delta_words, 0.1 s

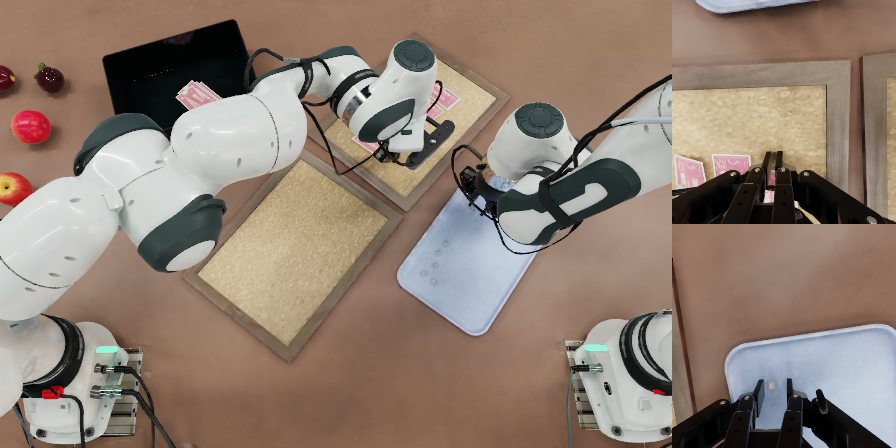R 295 1010 403, 0 100 0, 71 0 -70, 29. L 117 1020 532, 0 100 0, -70 0 -72, 10. Camera 1038, -1 94 34, 100 1 0

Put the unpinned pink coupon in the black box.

R right 0 close 1 L left 19 down 2 away 6 tipleft 1 open 1
